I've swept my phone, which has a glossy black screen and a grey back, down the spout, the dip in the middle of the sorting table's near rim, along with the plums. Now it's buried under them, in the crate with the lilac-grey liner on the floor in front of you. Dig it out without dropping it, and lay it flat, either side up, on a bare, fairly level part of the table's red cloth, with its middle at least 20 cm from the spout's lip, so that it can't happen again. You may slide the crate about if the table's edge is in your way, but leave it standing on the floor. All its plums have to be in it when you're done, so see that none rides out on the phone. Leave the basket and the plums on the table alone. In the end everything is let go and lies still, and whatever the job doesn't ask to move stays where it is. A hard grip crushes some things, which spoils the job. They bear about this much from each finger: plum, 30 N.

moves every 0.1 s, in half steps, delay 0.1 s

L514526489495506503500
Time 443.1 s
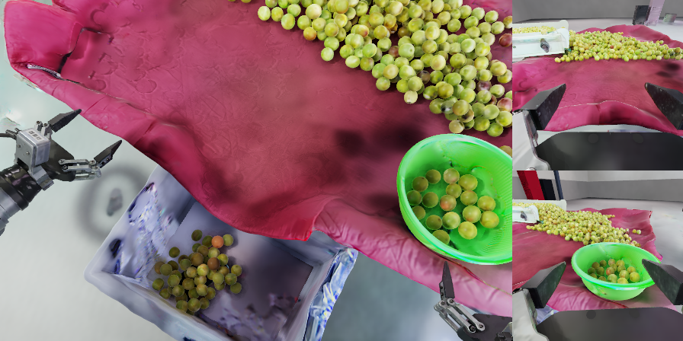C568 R586655274512525596599494489102e543666125 L433657334556527578582498442102e367669194

L528550478489512506500
L533564473486514509500e448452505
L521546483491510506500e446450505
L524548479489508508500
L529556473486508509500
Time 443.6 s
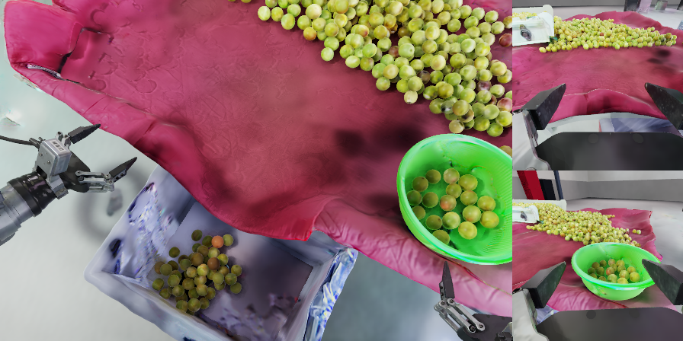C568 R586655274512525596599494489102e543666125 L438667329561536571577498436102e360662195

L540558465486512509500e455456522
L526538476491508508500e453450520
L527542472490506510500
L534548466488506511500
L543552460488510511500e465464536
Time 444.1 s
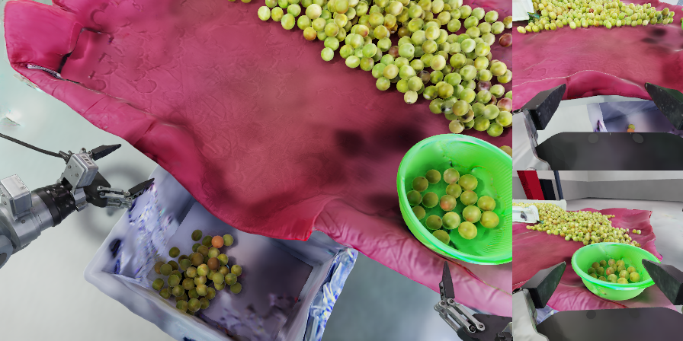C568 R586655274512525596599494489102e543666125 L445679323561548563573497432102e352654199

L529534473491506508500e461454537
L528538470491506508500
L535548464490506510500
L540554459488506511500e474472552
L531532471493506506500e470460551
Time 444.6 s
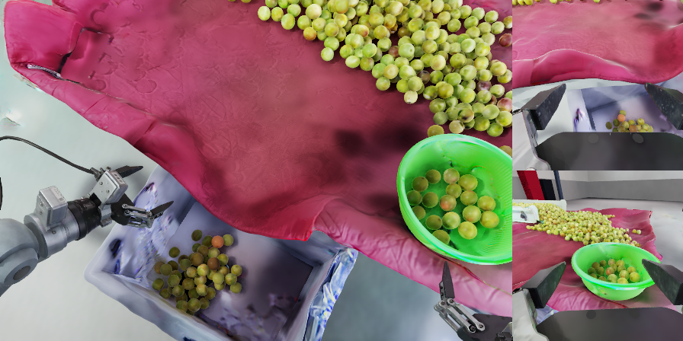C568 R586655274512525596599494489102e543666125 L453690315559558556570496429102e347649207

L526536468493508508500
L529550463492506510500
L537556460490506510500e489484566
L527536472493506506500e483468565
L521538473493508508500
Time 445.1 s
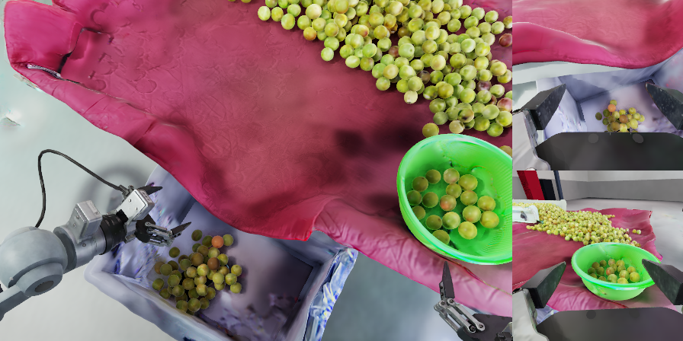C568 R586655274512525596599494489102e543666125 L461701307558566548567496426102e343644220

L522552469491506508500
L529560463489508508500e505506554
L520542477493506506500e499490555
L514544479495506507500
L517558474494506509500
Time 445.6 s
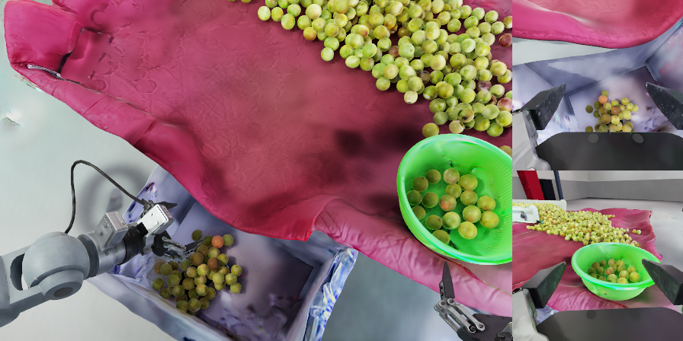C568 R586655274512525596599494489102e543666125 L466712300556572541563495422102e343643232

L520568467490506510500e519530533
L514544481493504506500e509506541
L508546482496506509500
L510558478495506513500
L516568470493506514500
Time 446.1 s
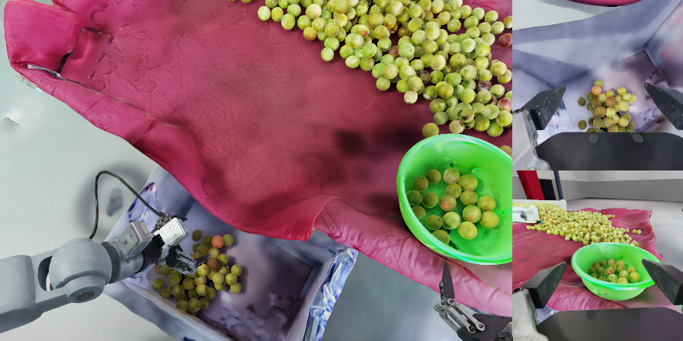C568 R586655274512525596599494489102e543666125 L470726294551579533559496419102e347648238

L513546483495504507500e517514533
L510546481494504509500e519512543
L508558480495506517500
L518564470493506518500
L512546479495504513500e528504566
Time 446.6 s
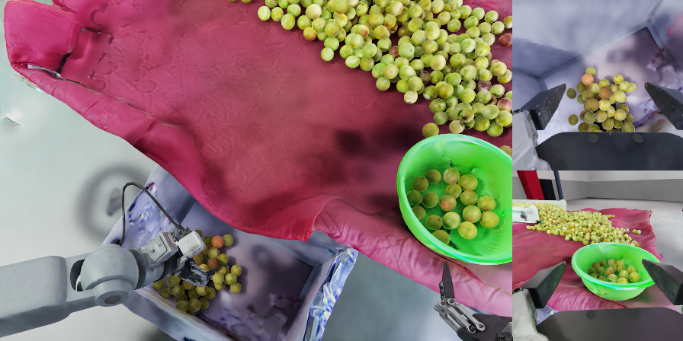C568 R586655274512525596599494489102e543666125 L473740288543586527556498417102e353656245

L509538486496506511500e527498562
L510536488496506511500
L508534488496504511500
L508526490498504509500
L505522493499504506500
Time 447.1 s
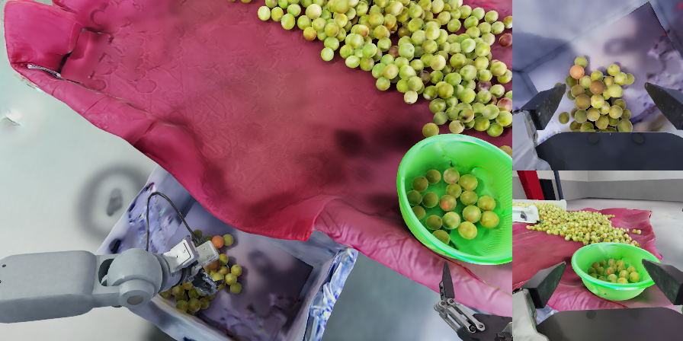C568 R586655274512525596599494489102e543666125 L475749283536591522553499415102e360657259

L505518495499502506500
L505516493499502506500e519496533
L505514495499502504500e519494533
L504514497499502504500
L504514497499502504500
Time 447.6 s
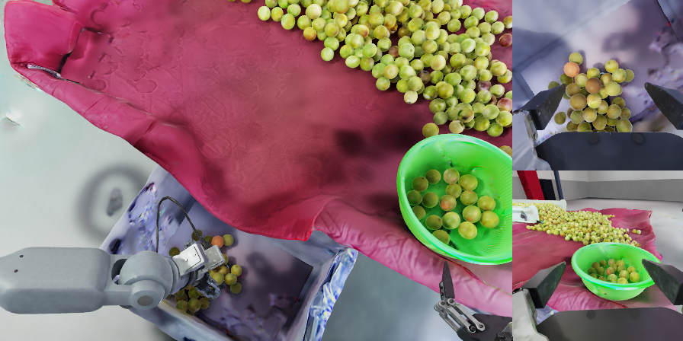C568 R586655274512525596599494489102e543666125 L476753282532593520552501414102e365657265

L504510497
L502504498e509488525
Le507486525
L497500505
hold
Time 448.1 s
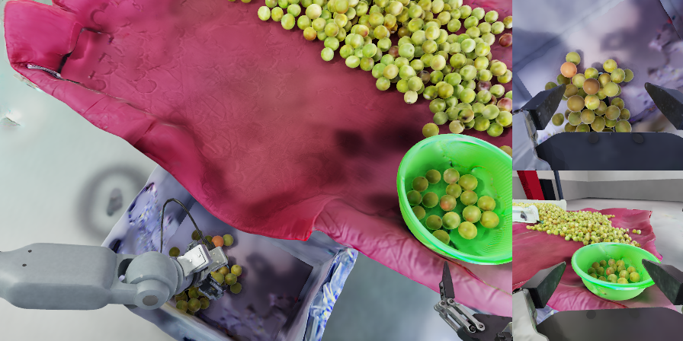C568 R586655274512525596599494489102e543666125 L477755281531593519551501414102e367656269

hold
hold
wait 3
L507508505500498500480
L514516509500498500480
L520520510500498500465e528504527
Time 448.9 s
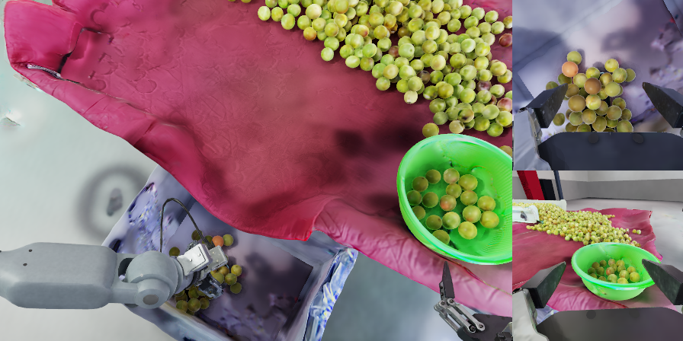C568 R586655274512525596599494489102e543666125 L477756282530593519551501414091e368657269

L521520512500498500476e532498536
L518522517500498502465
L517524515500498500476
L517528513500498500465
L515532513500498500476e533498530
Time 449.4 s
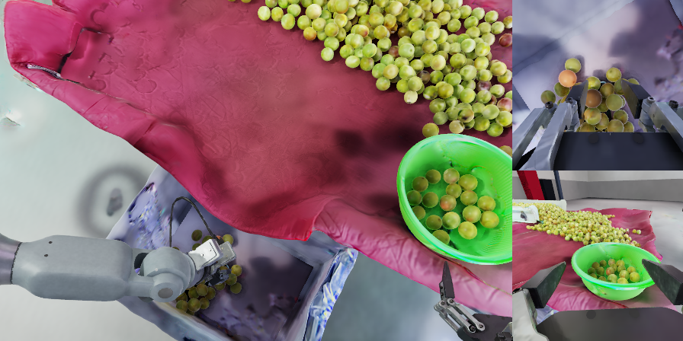C568 R586655274512525596599494489102e543666125 L482761285530593520553501415041e374658274

L517538511500498500469e536496533
L511540514502500502481
L507528505500500502489
L505524503
L506524499e520496516
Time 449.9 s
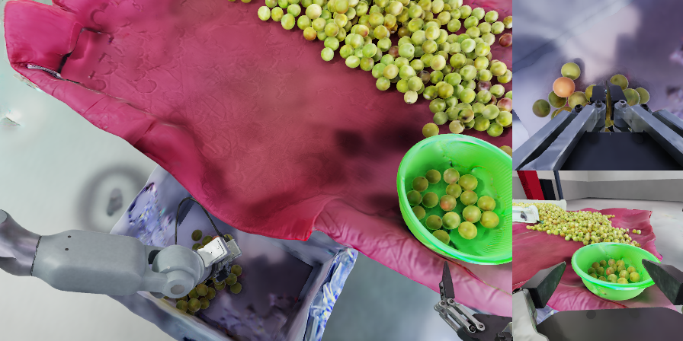C568 R586655274512525596599494489102e543666125 L485769288529593521555502416003e380659278

L504526499500498500500e521494520
L502518502
L502516502
L504514497
L503516495
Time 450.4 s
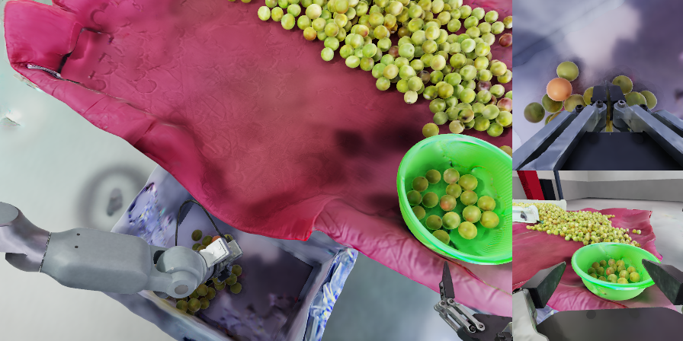C568 R586655274512525596599494489102e543666125 L485774288529593521556502417003e384659281

L503516493e515496515
L501514496e518492517
L502506502
hold
L505500497
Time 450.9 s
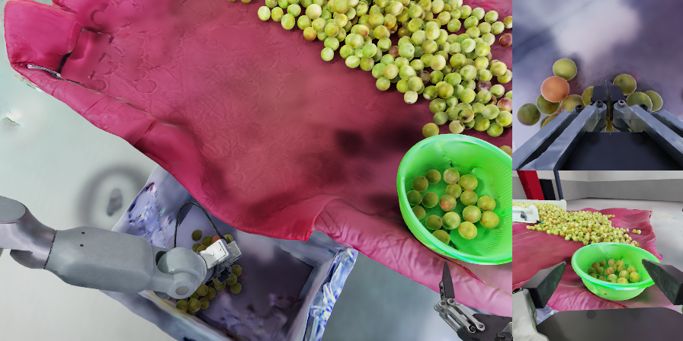C568 R586655274512525596599494489102e543666125 L484777288528594521556502417003e386658283

L505500497
L505500497
L504500497
hold
hold
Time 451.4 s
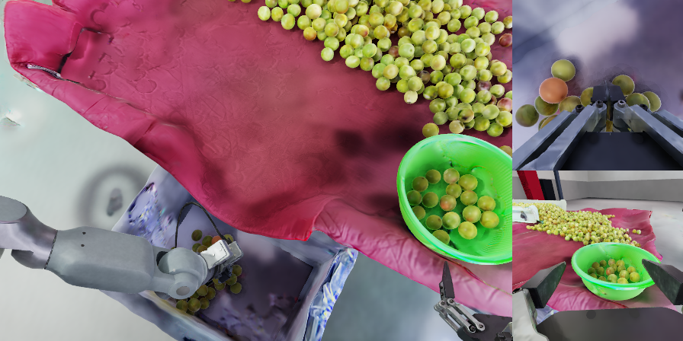C568 R586655274512525596599494489102e543666125 L485777288529593521555502417003e386659283

hold
L495500495496498503500
L490500492495496505500
L493496497
L495496497498498502500
L491498494497496505500e506490511
L491498496e507488515
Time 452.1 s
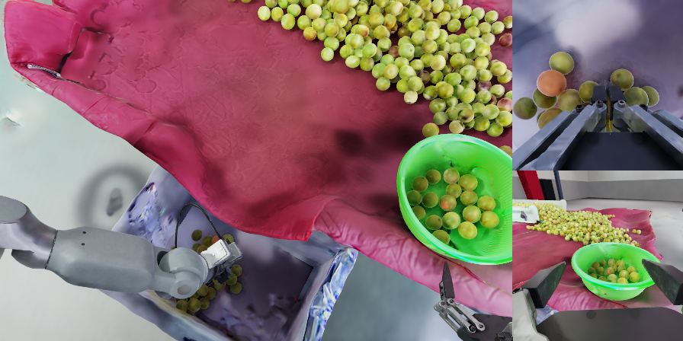C568 R586655274512525596599494489102e543666125 L483777286525595519558501418003e386659283

L492496500500498502500
L487498499498496502500
L490500500
L486500503498498502500
L482500504499496504500e500488510
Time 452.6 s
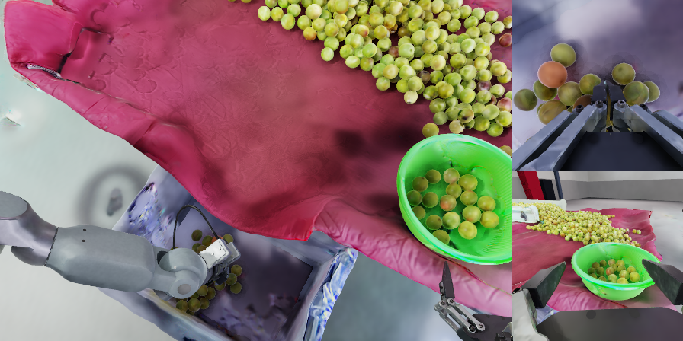C568 R586655274512525596599494489102e543666125 L481777285523596518560501420002e387657284

L484500503e502486512
L487498505500498502500
L484500501498496502500
L484500503
L484500503498498502513
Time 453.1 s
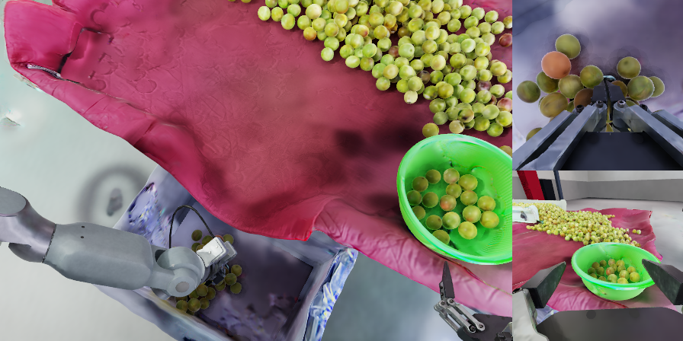C568 R586655274512525596599494489102e543666125 L478777285520596517562501422002e386655286

L482500504498496502513
L483502506499496504527
L482502504501496504521e502490508
L484502503500498502531e500488510
L487502505500500502521
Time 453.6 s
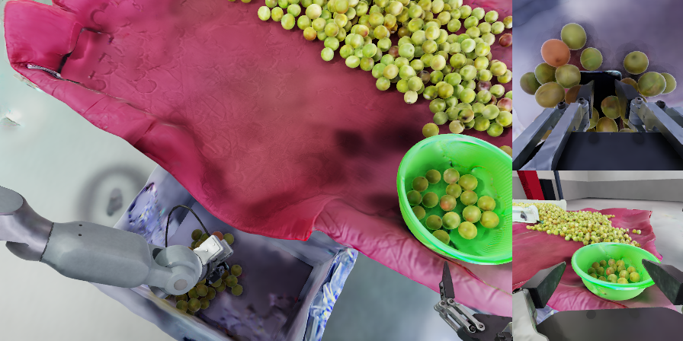C568 R586655274512525596599494489102e543666125 L475777286518597517564501423032e386654286

L489504504498498500530
L487506505498498502520
L485508507500498502528
L487508507500498502519
L489510504500500502524
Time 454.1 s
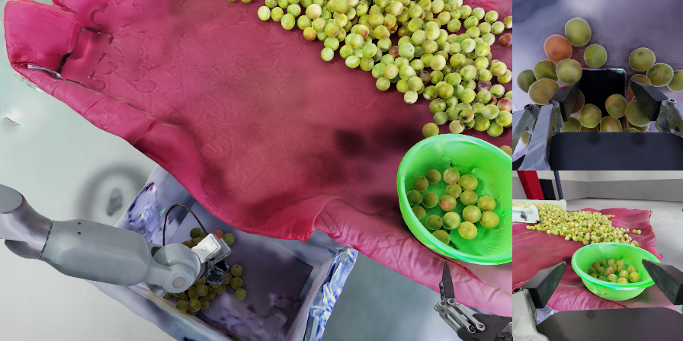C568 R586655274512525596599494489102e543666125 L474778287518597516565501424074e386653287

L491510504500500502515
L492510500500500500517
L497510496500500500510
L497508496500500500506e508496507
L498504498e506496507
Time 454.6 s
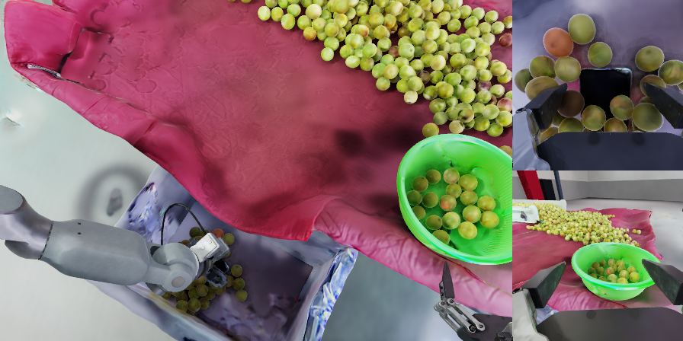C568 R586655274512525596599494489102e543666125 L473780287518597517565501424099e386654287

hold
hold
hold
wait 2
L498500500500500502490
L500500502500500500490
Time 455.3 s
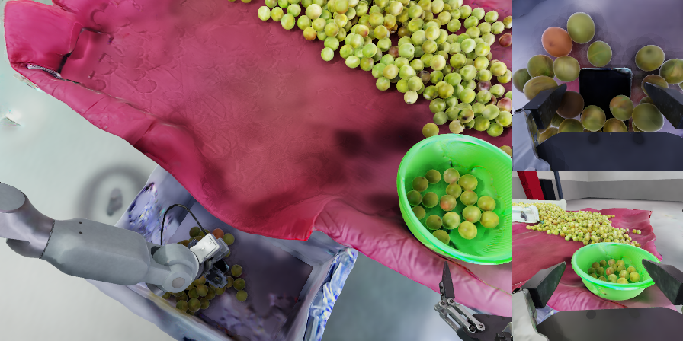C568 R586655274512525596599494489102e543666125 L473780287517597517565501424099e387653287

L505506503500500500488
L505510503500500500494
L505512503
L505512503
L502510502
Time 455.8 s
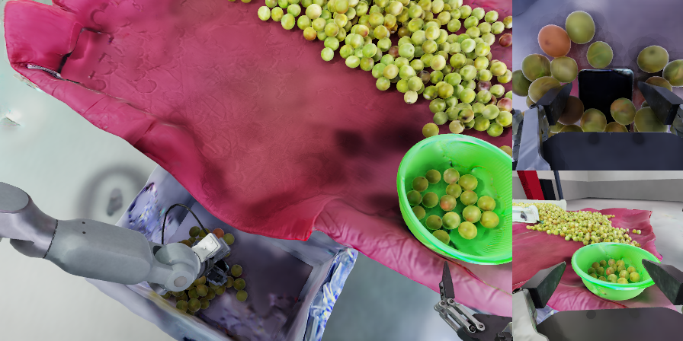C568 R586655274512525596599494489102e543666125 L473782288517597516565501424087e388654287

L500506502
L500504500500500500490
L500502500500500500490
L502502498500500500481
L502500500500500500481
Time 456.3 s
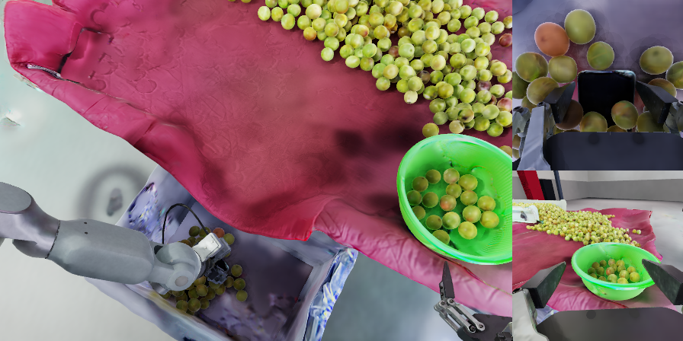C568 R586655274512525596599494489102e543666125 L474783288517597516565501424078e388654287

L500500500500500500481
L500500500500500500490
L500500500500500500490
L500500500500500500490
hold
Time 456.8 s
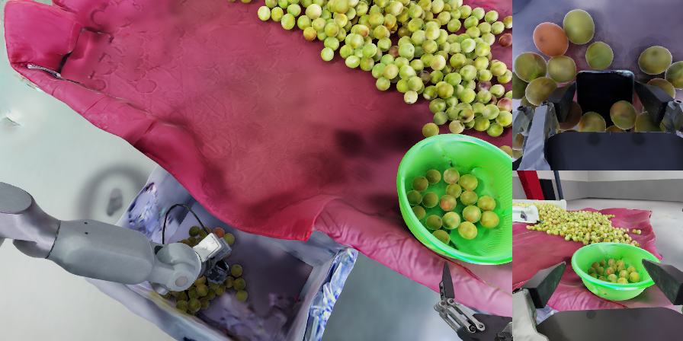C568 R586655274512525596599494489102e543666125 L474783288518597516565501424076e388654287

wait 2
L511490496501512494490
L523478491501522485490
L527470492500526482490
L531468493500528482490
L537466490502528481490
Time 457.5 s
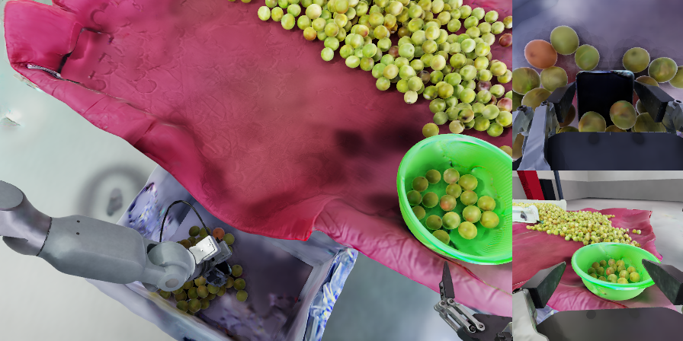C568 R586655274512525596599494489102e543666125 L477780286529595513552496415076e386651288

L542464487502528479490
L547462482502528479490
L547462482504526481490
L549462480504526479490e491494498
L548462478504526479490e489496496
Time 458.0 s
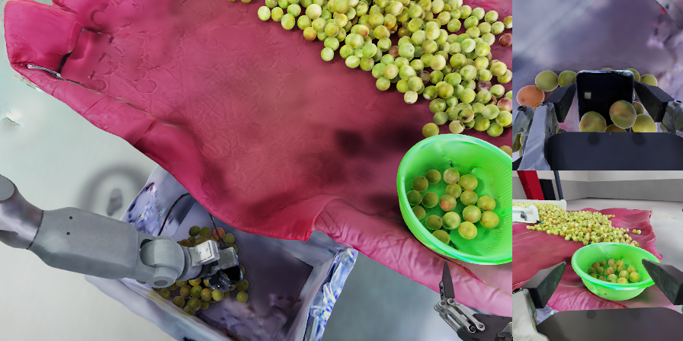C568 R586655274512525596599494489102e543666125 L488771281547588506528491404076e384646291

L546460478503524477490
L548454476503524475490
L542454475501522475490
L540454475501522475490
L540454475501522475490
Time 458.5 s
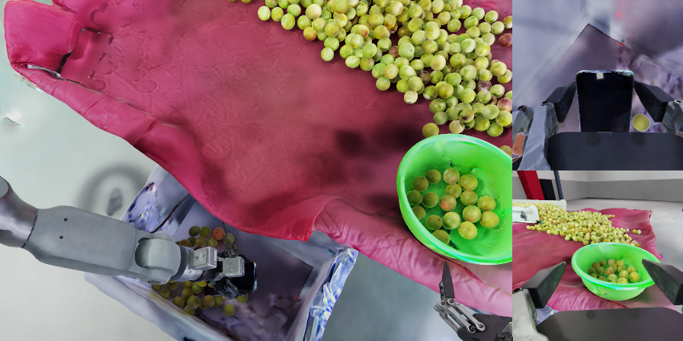C568 R586655274512525596599494489102e543666125 L499762274564576495504490401076e383645291

L538454478501522475490
L531448483502514481490e489496496
L528442488501508487490e485494495
L528430486499504494490
L526426486
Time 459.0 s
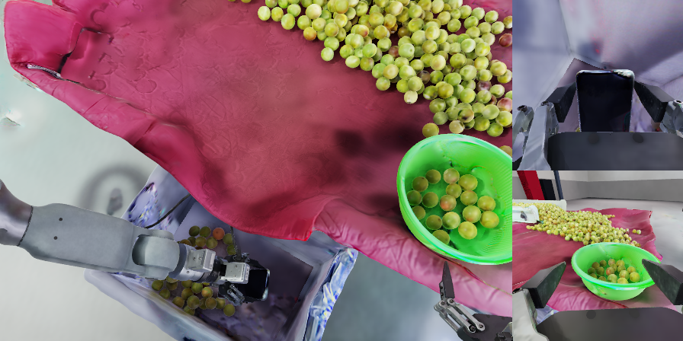C568 R586655274512525596599494489102e543666125 L506750269574566487490492401076e381643291

L520448496
L512474498
L502492502
L504492501
L504494501
L504494501
L502494502
L502496502
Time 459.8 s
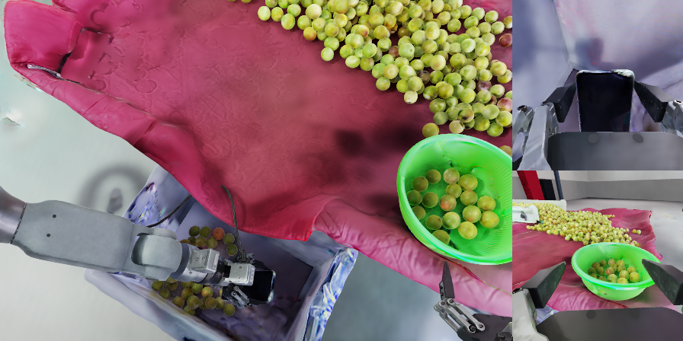C568 R586655274512525596599494489102e543666125 L508743268574566486489491401076e380640291

hold
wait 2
L483460487501500504490
L466420476502500510490
L468388474500502510490
L479382476500504510490
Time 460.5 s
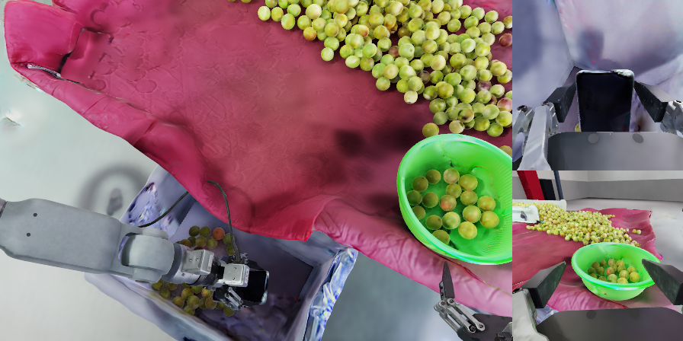C568 R586655274512525596599494489102e543666125 L503733266570570487490492401076e375634290

L485380497502506510490e458454484
L489382508502506510490e467456487
L496384529502504510490
L498388537502506512490
L499394555505506513490
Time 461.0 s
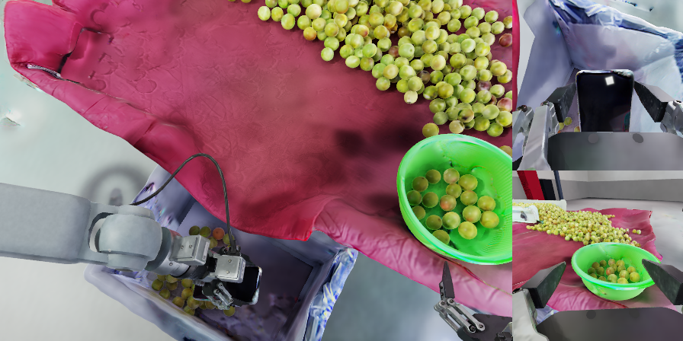C568 R586655274512525596599494489102e543666125 L499706268561577484487489401076e367620289

L503400565507506513490
L511410581507504513490
L509422592507504513490
L507446594509502512490
L506462587508500511490e544412513
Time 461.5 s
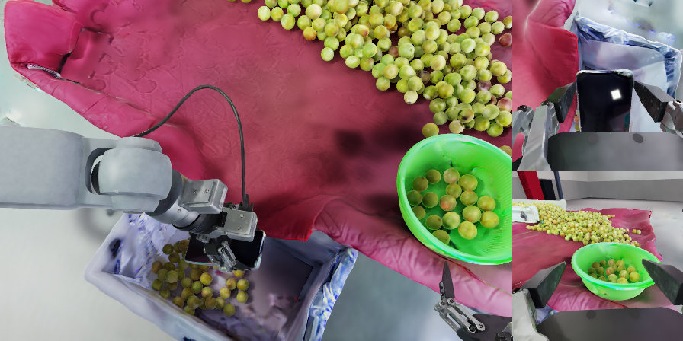C568 R586655274512525596599494489102e543666125 L500683283551584483483491402076e374599295

L506470576504500511490e543426511
L503482553504498507490
L505486554503498505490
L504486558502500508490e538452506
L509480582506500509490e550440506
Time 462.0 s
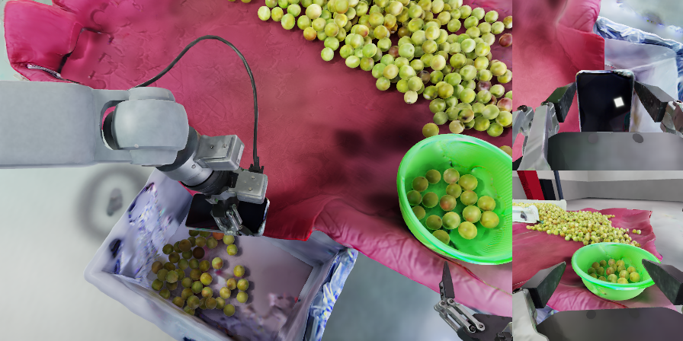C568 R586655274512525596599494489102e543666125 L502677297545588484482492402076e382586298

L504486558506500507490
L504492558503498505490
L505494564502500508490e548460504
L509490584506500509490e562450503
L504492560505498505490
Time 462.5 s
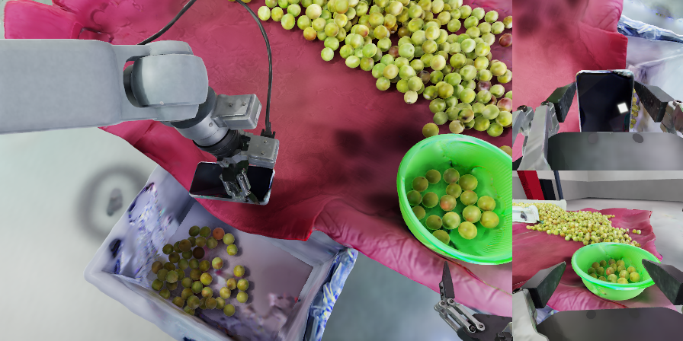C568 R586655274512525596599494489102e543666125 L504674311540591485480493402076e393575299

L502496561503498505490
L504500567502500508490e556470503
L510498586506498509490e570466502
L501496561506496507490
L500500559505498505490
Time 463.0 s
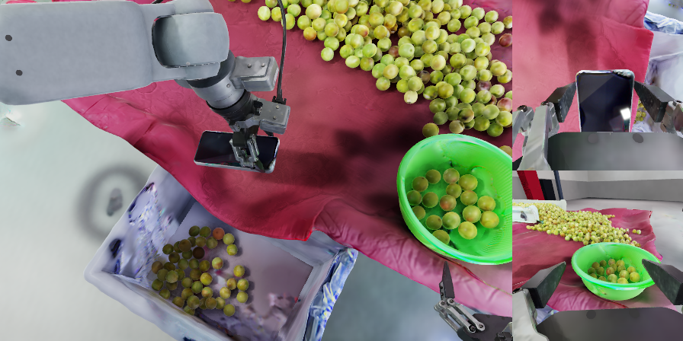C568 R586655274512525596599494489102e543666125 L507672326535593488480494402076e406568300

L502504567504500507490e556490503
L507506582504498509490e571494506
L502502559503496505490
L501508561505496505490
L499516566504498507490
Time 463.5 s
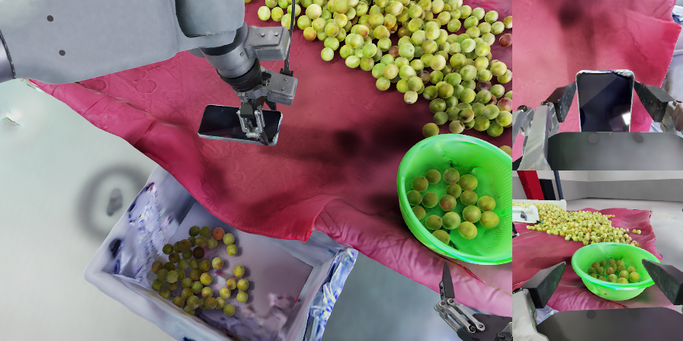C568 R586655274512525596599494489102e543666125 L508673339530595490481496402076e417568301

L503518581504496509490
L500510557503496505490
L497516556505494503490
L495528562503496505490
L495538573504494507490
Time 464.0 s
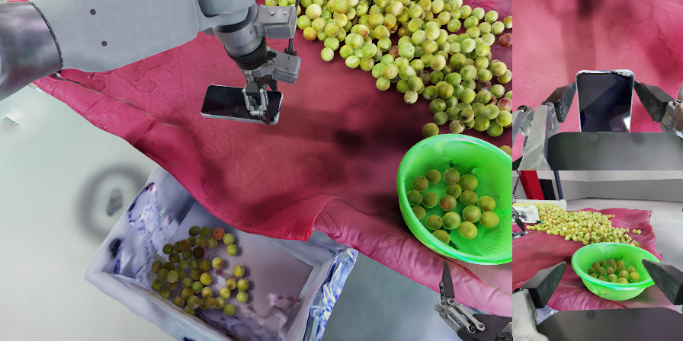C568 R586655274512525596599494489102e543666125 L509677353526596492482497402076e427573303

L497522552503494505490
L493526546503494504490
L491538553503494504490
L486554560503492505490
L490532541503494504490
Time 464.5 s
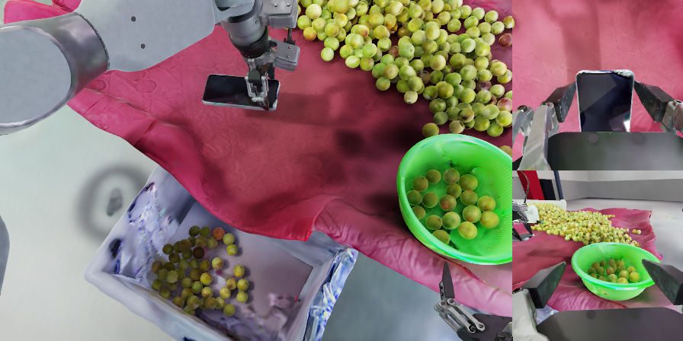C568 R586655274512525596599494489102e543666125 L508686365523597494486497401076e436584306

L489534537503494504490
L487546544503492504490
L481562547501490504490e524580507
L487538533500492502490e511556506
L495530526502492500490
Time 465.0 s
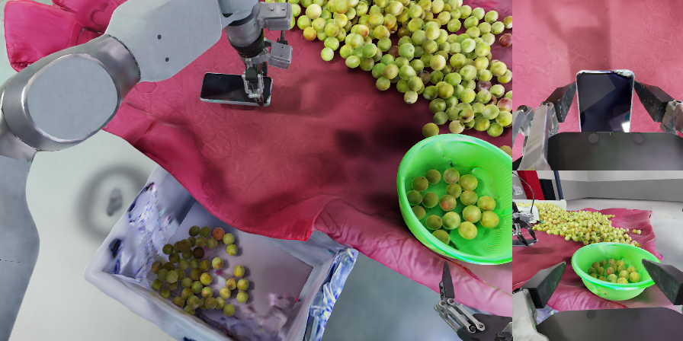C568 R586655274512525596599494489102e543666125 L505697374520598496491498400076e442597307

L495534524
L492542520502496502490
L490534519
L493524514
L495522507
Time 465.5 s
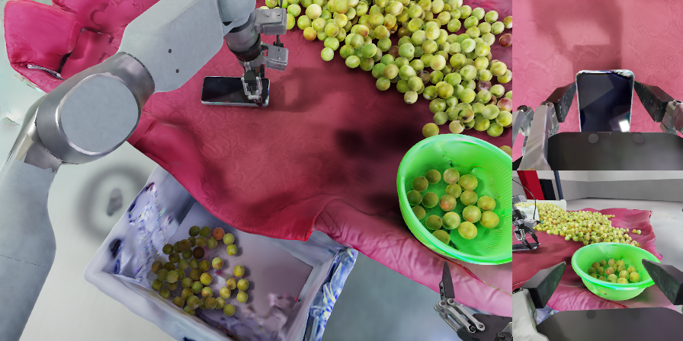C568 R586655274512525596599494489102e543666125 L504705378520598498495499400076e445606307

L497518505
L499512504
L497512505
L496516503
L496518503
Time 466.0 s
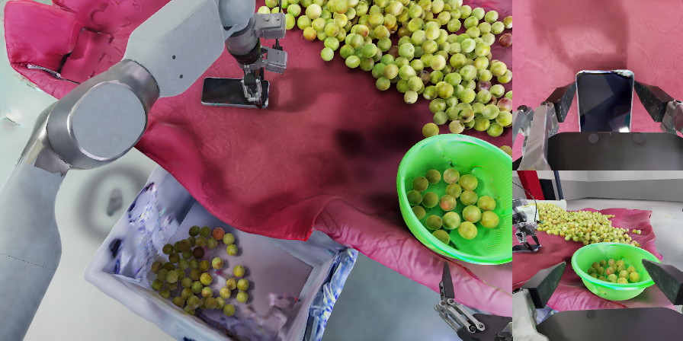C568 R586655274512525596599494489102e543666125 L504708379520598498495499400076e446610306

L496518503
L496512501
L496506501
L496504501
L496502503
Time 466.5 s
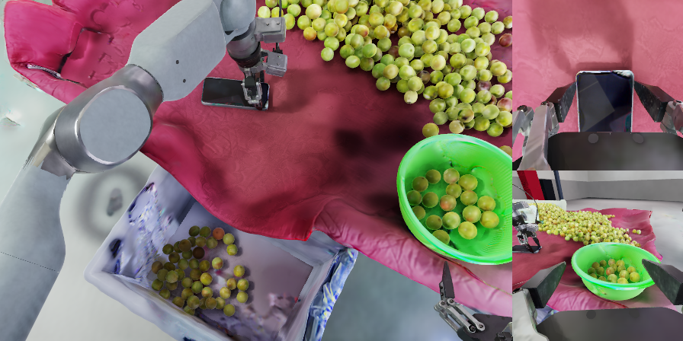C568 R586655274512525596599494489102e543666125 L504711379520598498495499400076e447612306

L496502503
L496502503
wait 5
L500502500
L500506500
L500504498500498500526
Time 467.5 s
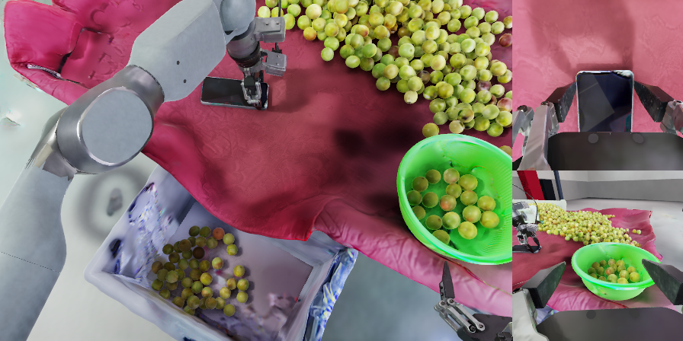C568 R586655274512525596599494489102e543666125 L503711379520598498495499400076e447612306

L500504498500498500526
L499502496498500500520
L500498500500500500506
hold
hold
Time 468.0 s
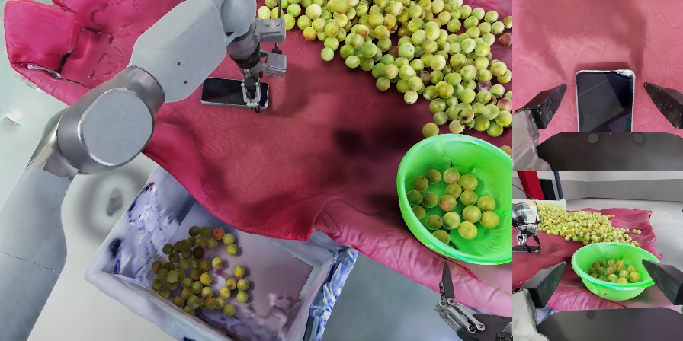C568 R586655274512525596599494489102e543666125 L503712379519598499496500400100e447612306

hold
L500496500
L500494500
L498474498
L493454497
L483424489
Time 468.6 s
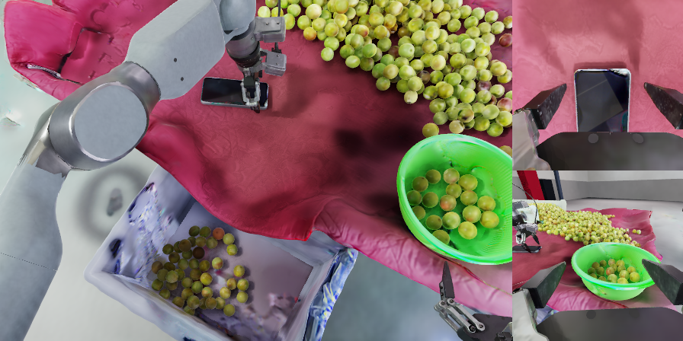C568 R586655274512525596599494489102e543666125 L503709379519598499496499400100e445608306

L479406476
L480402472e427416505
L486410472e442436498
L499450478
L502482491
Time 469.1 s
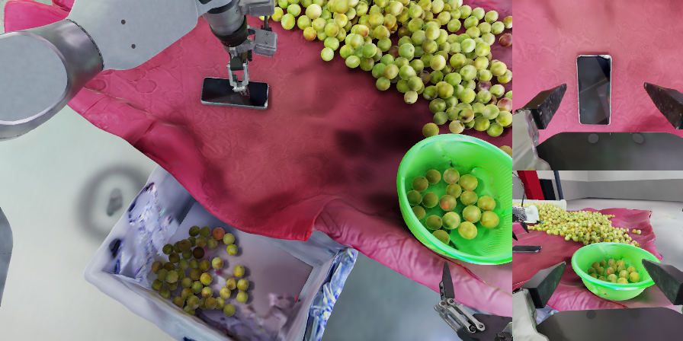C568 R586655274512525596599494489102e543666125 L497688375519598499497500400100e431590308

L501504494
L500502498
L502502498
hold
hold
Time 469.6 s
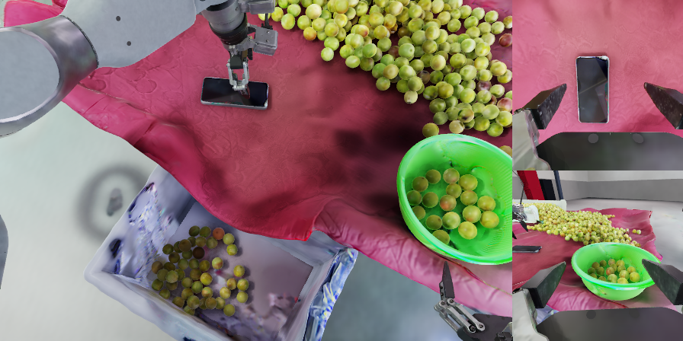C568 R586655274512525596599494489102e543666125 L497686374520598499496500400100e430589308

hold
hold
hold
hold
hold
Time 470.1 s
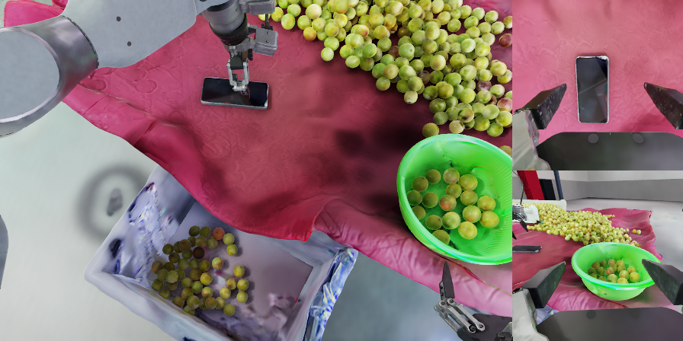C568 R586655274512525596599494489102e543666125 L497687374519598499496500400100e430589308

hold
hold
hold
hold
